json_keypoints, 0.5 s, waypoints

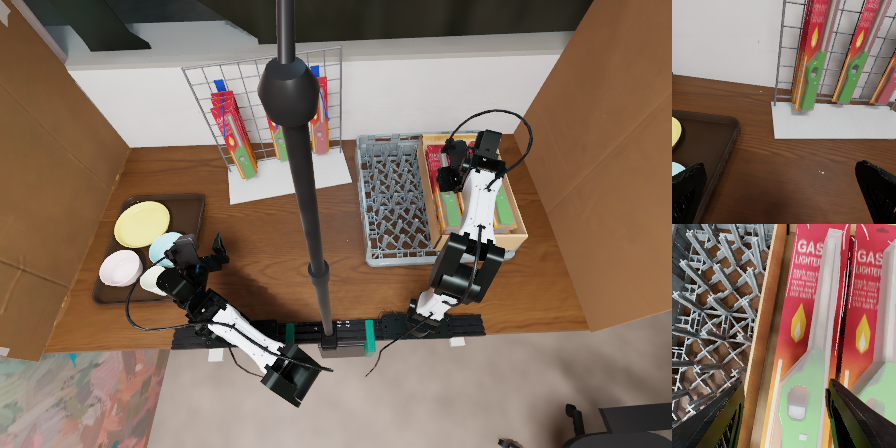R 371 -358 236, 58 5 -81, 12 -99 3, 49. L 223 337 200, 99 6 -13, 7 -99 12, 91. Camera -186 -19 976, 49 -1 -87, -4 -100 -1
{"right": {"points": [301.7, -363.3, 333.4, 367.2, -323.4, 234.7, 375.4, -392.4, 236.7]}, "left": {"points": [103.9, 330.2, 215.9, 226.6, 282.0, 206.5, 218.6, 391.9, 193.3]}}

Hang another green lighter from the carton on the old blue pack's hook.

{"right": {"points": [341.4, -502.8, 331.9, 369.1, -471.8, 214.0, 370.1, -542.2, 216.8]}, "left": {"points": [103.9, 330.3, 215.8, 226.5, 281.9, 206.4, 218.6, 391.8, 193.0]}}
